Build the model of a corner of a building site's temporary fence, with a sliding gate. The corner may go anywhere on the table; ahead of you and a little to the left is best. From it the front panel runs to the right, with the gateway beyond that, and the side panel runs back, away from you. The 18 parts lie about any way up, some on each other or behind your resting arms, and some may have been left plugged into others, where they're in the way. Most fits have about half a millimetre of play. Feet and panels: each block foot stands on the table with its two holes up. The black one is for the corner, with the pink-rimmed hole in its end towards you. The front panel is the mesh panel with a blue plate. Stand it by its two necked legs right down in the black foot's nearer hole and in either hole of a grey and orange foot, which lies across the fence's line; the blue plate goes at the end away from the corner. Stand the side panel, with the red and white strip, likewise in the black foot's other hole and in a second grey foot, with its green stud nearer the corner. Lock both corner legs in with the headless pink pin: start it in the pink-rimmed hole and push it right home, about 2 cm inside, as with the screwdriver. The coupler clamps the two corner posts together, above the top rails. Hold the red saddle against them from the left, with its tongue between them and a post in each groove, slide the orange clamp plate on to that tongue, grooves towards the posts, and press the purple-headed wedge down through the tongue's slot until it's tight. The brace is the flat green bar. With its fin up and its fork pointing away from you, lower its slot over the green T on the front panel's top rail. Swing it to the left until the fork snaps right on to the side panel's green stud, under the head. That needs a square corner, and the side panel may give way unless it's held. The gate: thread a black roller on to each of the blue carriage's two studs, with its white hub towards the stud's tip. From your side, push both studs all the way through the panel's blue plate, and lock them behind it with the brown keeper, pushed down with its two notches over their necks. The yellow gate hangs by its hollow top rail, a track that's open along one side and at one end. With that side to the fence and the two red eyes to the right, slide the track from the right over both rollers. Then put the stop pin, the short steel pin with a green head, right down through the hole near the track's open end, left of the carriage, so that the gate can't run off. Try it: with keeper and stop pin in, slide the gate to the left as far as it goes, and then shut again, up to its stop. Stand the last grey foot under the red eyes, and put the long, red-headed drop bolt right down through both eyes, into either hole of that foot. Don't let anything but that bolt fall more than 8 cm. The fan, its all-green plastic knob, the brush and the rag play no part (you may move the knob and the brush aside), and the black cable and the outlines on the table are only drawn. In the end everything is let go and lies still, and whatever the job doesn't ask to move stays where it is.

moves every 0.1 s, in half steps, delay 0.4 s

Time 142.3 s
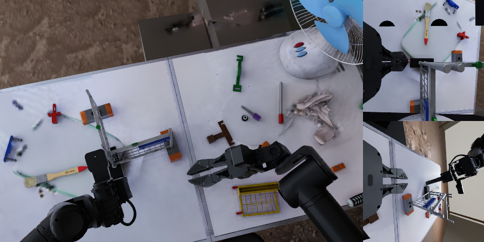C570 R503769306418555484482502598016e600715241 L451778301491597524595501532000e401694220

hold
hold
hold
hold
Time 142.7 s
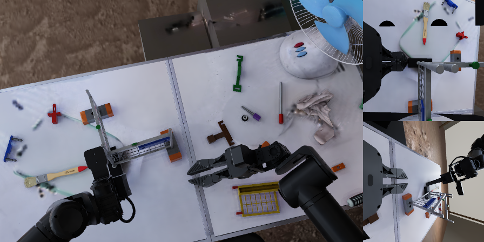C570 R503769306418555484482502598016e600714241 L451778303491597525595501532000e401693221

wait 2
R526486496497510503508 L506490485
R554472492494520507508 L510482470
R572472486492524506506 L514480456
R572472486490524506500 L488484458506504500500
R570470485490524506500 L463484461515510500500
R570470487492526506500 L446486461516512502500
R568472487492526506500 L446486461516512502500
